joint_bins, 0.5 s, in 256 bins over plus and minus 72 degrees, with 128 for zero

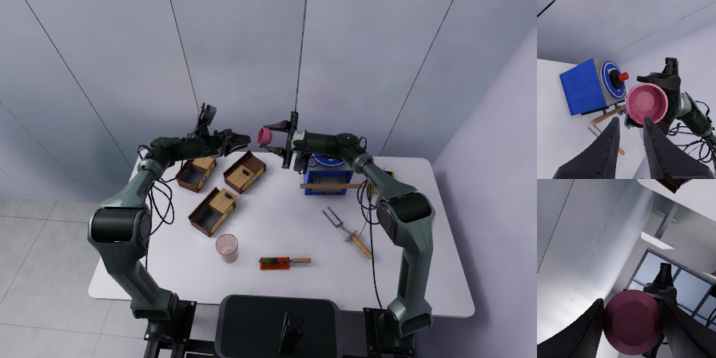R joints 21 120 -95 93 54 42, 446 56 318, 22 97 -13, -87 13 -48, 51. L joints 3 98 -73 -83 60 41, 424 119 324, 43 -86 -27, -25 -40 88, 23. Camera -146 17 981, 56 3 -83, 5 -100 0

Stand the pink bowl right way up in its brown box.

128 128 128 128 128 128 26 118 133 124 123 118 130 61
